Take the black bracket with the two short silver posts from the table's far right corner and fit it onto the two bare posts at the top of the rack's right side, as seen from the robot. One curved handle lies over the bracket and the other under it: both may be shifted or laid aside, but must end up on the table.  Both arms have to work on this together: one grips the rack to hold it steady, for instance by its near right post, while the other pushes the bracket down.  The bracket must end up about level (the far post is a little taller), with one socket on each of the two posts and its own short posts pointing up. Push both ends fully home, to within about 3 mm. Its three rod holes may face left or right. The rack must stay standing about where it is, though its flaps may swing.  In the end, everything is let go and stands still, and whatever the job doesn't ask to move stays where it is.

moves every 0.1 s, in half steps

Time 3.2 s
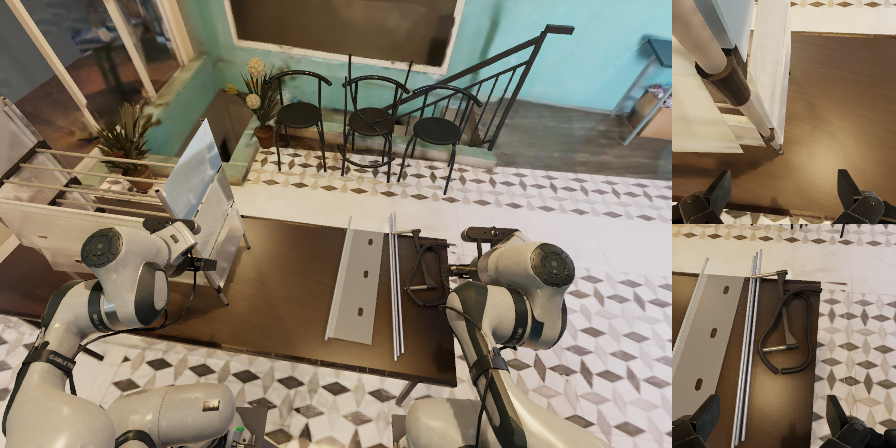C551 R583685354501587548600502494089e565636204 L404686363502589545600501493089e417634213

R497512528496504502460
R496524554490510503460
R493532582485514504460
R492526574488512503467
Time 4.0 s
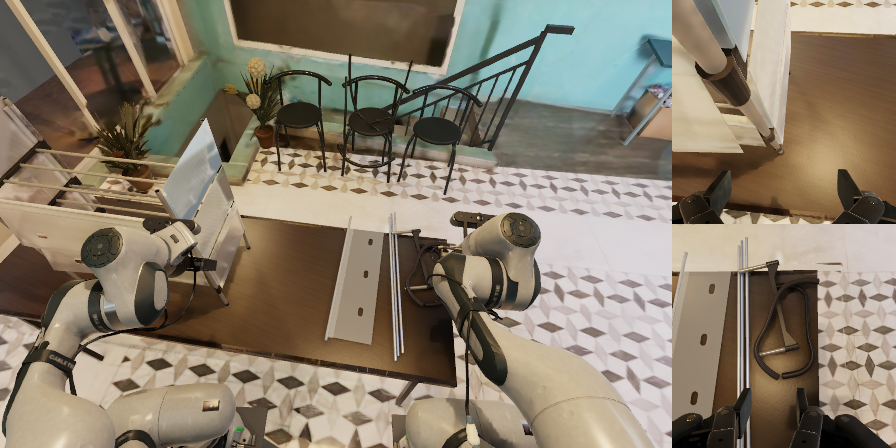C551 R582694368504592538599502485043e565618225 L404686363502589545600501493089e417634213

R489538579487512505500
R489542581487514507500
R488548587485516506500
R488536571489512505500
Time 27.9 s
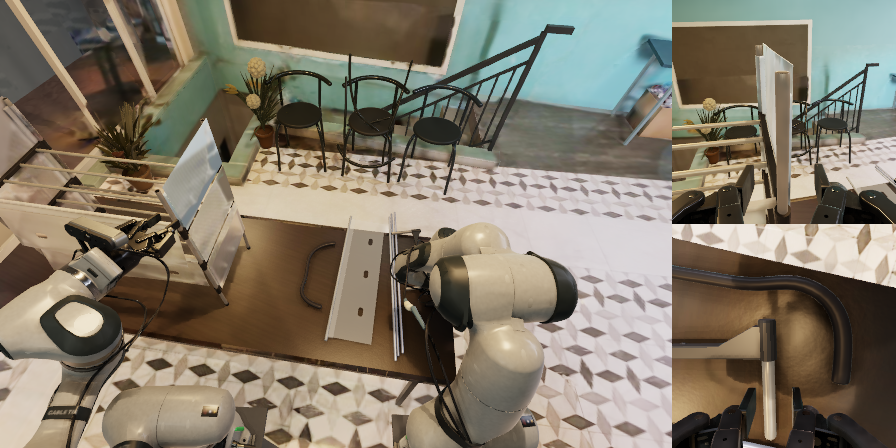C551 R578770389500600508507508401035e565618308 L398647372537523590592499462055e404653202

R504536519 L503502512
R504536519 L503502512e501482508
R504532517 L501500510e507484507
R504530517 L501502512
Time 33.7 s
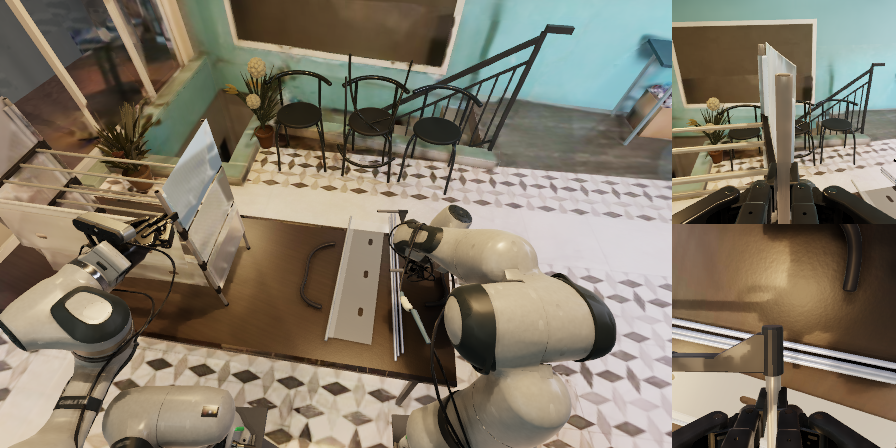C551 R558743392477597509508511401012e565610290 L400647376535523591593499464014e405647205

R447412474499494524490 L502504502
R444410475497494526490 L502504504
R436402477497494528490 L502504504
R448416480497496524490 L502504504
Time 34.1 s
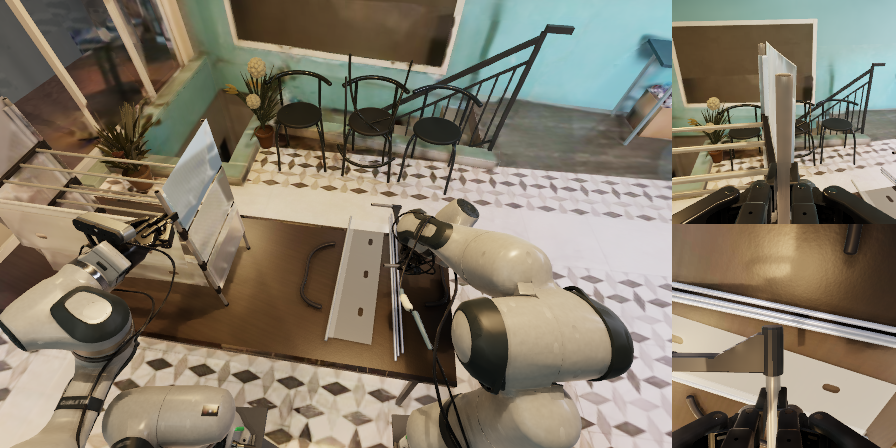C551 R551734390466594509509512401012e566608284 L400647376535523591593499464014e406647205

R446412480499496524490 L502504502e515488506
R442410477499494526490 L502504502e517486506
R434402476497494528490 L502504502
R446416480497494522490 L502504502
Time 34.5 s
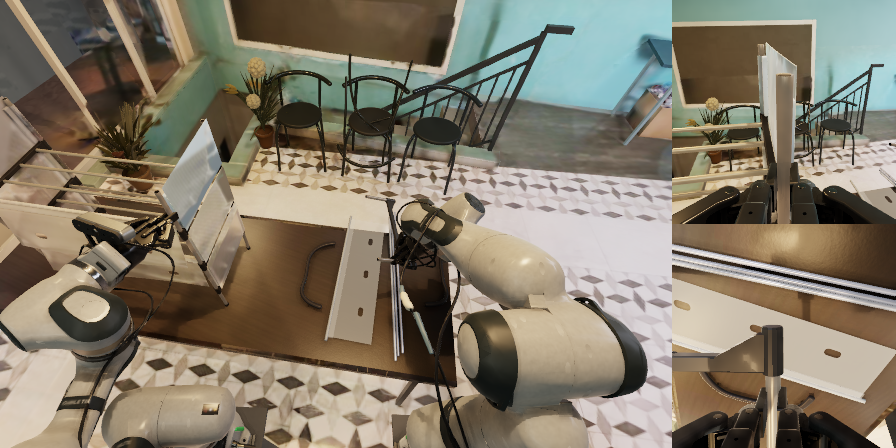C551 R544724389456589508509514401012e567608279 L400647376536523591593499463014e408646205

R444414479497494522490 L502504504
R440410479497494524490 L502504502
R434404476497494528490 L502504502
R446418480497496522490 L502504502e513490506
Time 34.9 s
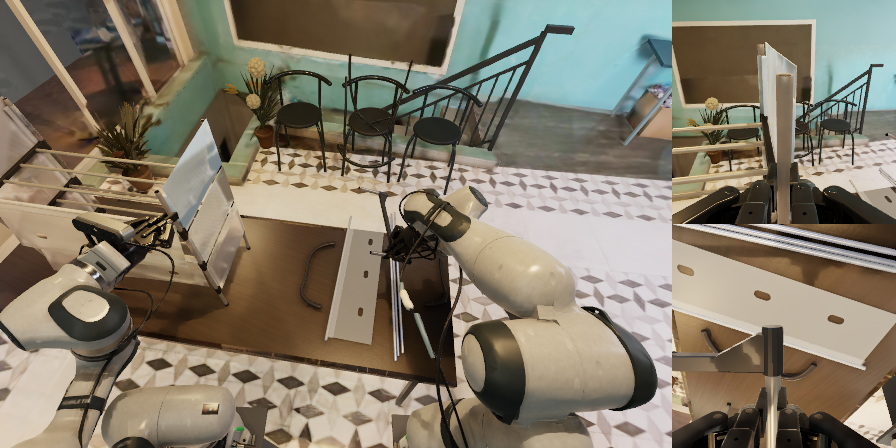C551 R537714389447584508509515401012e567607275 L400647376536523590593499463014e409645205

R446414478497496522490 L502504502e515490506
R444410475497494524490 L502504502
R437402475495494528490 L502504502
R450416478495496522490 L502504502
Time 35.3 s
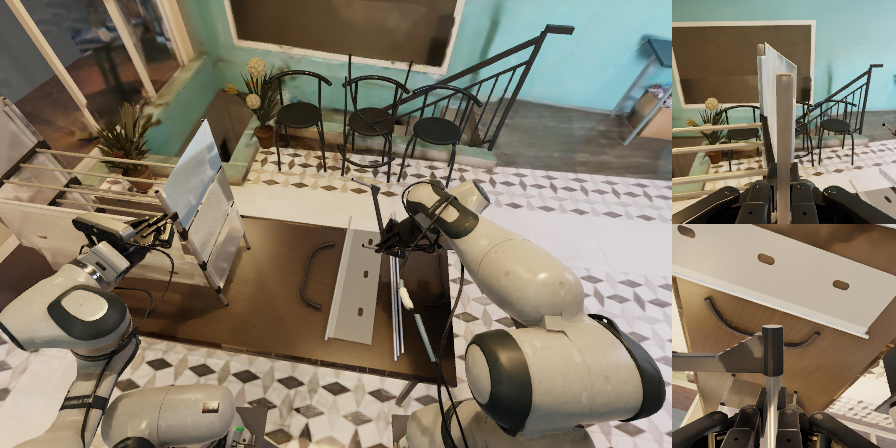C551 R529705388438578507509516402012e567607272 L400647376536523590593499463014e411645206

R450414478495496522490 L502504502
R446412476495496522490 L502504502
R438402475495496526490 L502504502e515492506
R451416474494496521490 L502504502e517490506
